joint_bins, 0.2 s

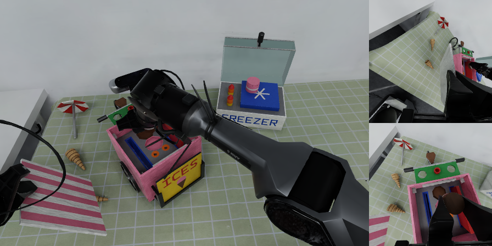R joints 52 133 -130 -19 61 31, 412 117 168, 49 24 -84, 43 -90 -1, 40. L joints 15 38 -34 -17 49 -29, 206 304 226, 69 -4 -72, 51 -68 53, 5. Camera 17 9 606, 66 3 -75, 0 -100 -5

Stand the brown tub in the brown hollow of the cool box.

128 133 129 127 122 130 91 128 128 128 128 128 128 0
